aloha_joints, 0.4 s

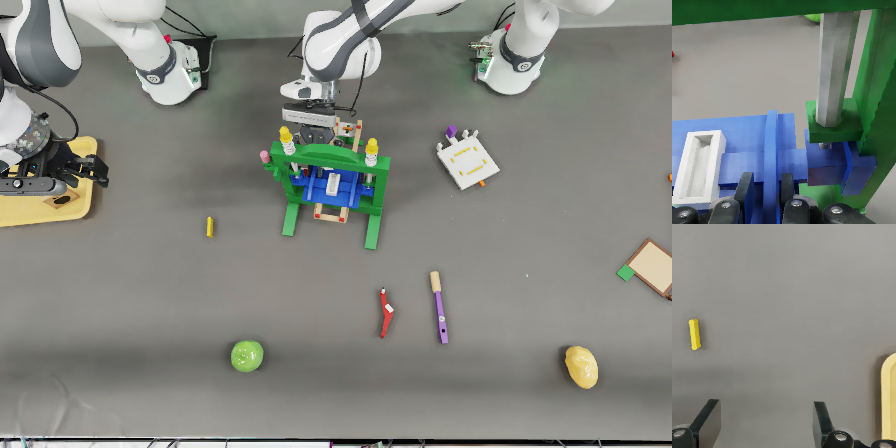R joints -9 -15 9 -131 2 117 1, 468 -514 303, 0 0 -100, 0 -100 0, 60. L joints -34 29 -35 -114 88 129 -117, 380 -49 154, 73 -11 -68, -18 -98 -4, 19. Camera 827 39 1061, -32 -4 -95, 0 100 -4
[-0.586, 0.503, -0.607, -1.992, 1.535, 2.253, -2.036, 0.22, -0.159, -0.259, 0.165, -2.288, 0.029, 2.040, 0.020, 0.71]

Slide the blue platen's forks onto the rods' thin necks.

[-0.592, 0.498, -0.607, -1.998, 1.530, 2.254, -2.044, 0.22, -0.159, -0.259, 0.165, -2.288, 0.029, 2.040, 0.020, 0.71]
